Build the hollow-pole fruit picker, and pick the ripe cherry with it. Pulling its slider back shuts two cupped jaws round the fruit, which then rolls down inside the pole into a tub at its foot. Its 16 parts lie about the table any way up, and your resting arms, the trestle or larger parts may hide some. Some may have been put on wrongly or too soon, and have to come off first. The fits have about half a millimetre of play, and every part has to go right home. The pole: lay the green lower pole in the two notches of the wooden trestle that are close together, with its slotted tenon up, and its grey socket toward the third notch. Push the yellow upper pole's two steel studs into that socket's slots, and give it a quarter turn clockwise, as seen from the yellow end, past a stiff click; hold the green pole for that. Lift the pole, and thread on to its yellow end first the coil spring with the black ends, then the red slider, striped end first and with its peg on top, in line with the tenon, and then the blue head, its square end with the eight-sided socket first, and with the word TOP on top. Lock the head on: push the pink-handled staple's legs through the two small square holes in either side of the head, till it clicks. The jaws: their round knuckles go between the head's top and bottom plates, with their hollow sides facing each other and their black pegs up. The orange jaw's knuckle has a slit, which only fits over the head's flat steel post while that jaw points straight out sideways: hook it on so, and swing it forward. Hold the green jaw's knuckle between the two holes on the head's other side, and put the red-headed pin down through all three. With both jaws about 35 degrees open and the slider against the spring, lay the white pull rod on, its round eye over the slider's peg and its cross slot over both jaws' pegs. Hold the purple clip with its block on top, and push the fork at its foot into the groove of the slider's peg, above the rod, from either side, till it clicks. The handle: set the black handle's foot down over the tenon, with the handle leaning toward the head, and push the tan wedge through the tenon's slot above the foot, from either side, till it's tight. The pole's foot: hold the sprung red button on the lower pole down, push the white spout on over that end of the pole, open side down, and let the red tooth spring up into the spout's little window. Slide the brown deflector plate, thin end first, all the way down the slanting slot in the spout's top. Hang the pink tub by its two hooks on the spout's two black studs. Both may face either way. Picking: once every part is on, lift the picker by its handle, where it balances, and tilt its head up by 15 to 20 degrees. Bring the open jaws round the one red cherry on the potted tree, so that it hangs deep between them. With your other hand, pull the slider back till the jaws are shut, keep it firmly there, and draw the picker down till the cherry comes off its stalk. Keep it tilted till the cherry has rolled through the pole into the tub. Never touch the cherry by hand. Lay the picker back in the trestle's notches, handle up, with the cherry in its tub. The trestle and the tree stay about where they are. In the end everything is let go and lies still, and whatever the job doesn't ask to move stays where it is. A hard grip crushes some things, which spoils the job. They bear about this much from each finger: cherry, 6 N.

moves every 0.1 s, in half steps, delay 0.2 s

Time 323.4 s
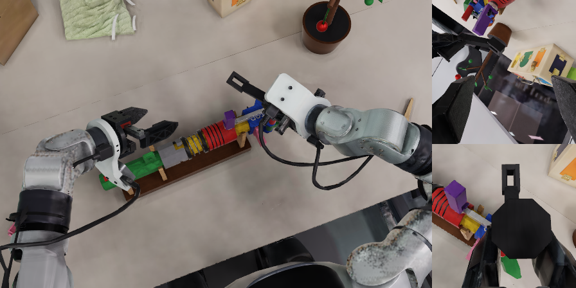C573 R517690329448564556557478579022e579665288 L472683317566553554425550543066e444646252

R480492498494482492490 L484482503477464480500
R482492498496484492490 L486484504476464482500
R480492498496484492490 L486484504474464483500
R480492498497484491490 L489486503472464483500
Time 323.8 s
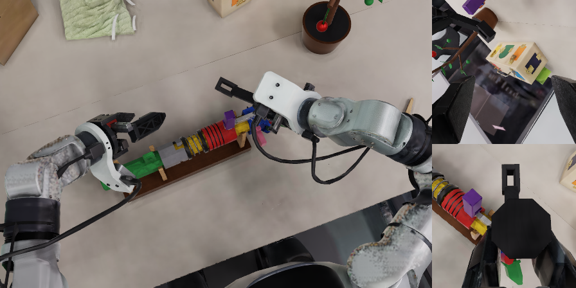C573 R513688327444568548547478585022e575662291 L468681318558554561423561518066e444645250

R478492497497482491490 L489486503471464484500
R480494498494482492490 L492488499471464484500
R480494498494484492490 L492490499471466484500
R478494497496484494490 L493494496470466484500
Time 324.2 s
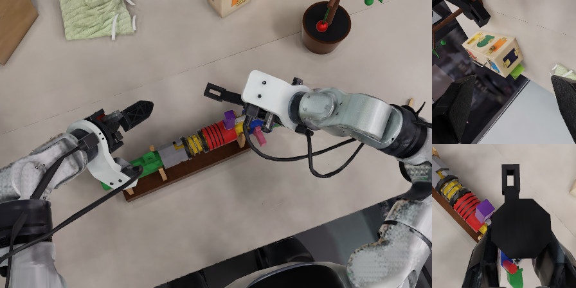C573 R508686326442571540535478591022e571660294 L464678318546561564426567489066e444643249

R478494495496482494490e483472507 L487496494468466483500
R478494497496482494490e484472505 L488496492468468483500
R476492496496482494490 L484498491468468483500
R476496496496484494490 L485500487468468481500
